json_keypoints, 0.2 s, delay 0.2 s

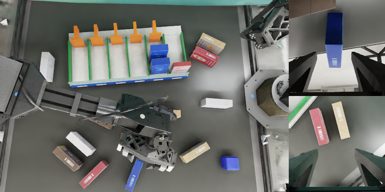R 154 -295 215, 29 33 -90, 75 -67 0, 44. L -206 -14 76, -45 20 -87, -36 -93 -3, 40. Camera -137 -3 677, 21 -3 -98, 1 -100 4
{"right": {"points": [119.0, -334.6, 322.8, 130.4, -273.7, 215.3, 177.9, -316.1, 215.2]}, "left": {"points": [-152.3, -38.9, 181.1, -216.6, -42.2, 75.6, -194.8, 13.3, 77.4]}}

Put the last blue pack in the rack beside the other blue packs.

{"right": {"points": [118.9, -334.5, 322.7, 130.5, -273.9, 215.1, 177.5, -316.0, 215.0]}, "left": {"points": [-153.6, -38.4, 183.6, -219.6, -42.4, 79.1, -197.7, 13.3, 80.2]}}
